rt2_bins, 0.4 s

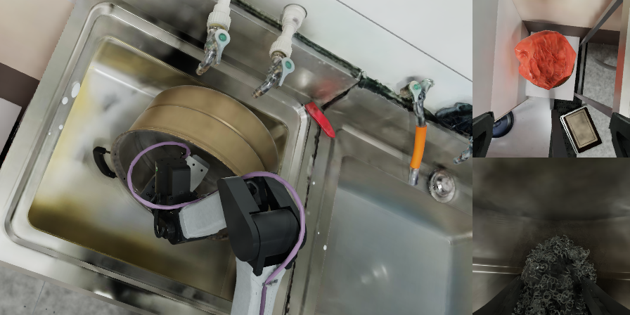R 389 -206 36, 61 -19 -77, -29 -96 0, 40. L 273 355 461, 46 0 -89, 2 -100 1, 90. Camera -71 186 1207, 41 -38 -83, 16 -87 47

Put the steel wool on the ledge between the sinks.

0 100 132 157 128 129 129 154 128 128 128 128 128 128 0
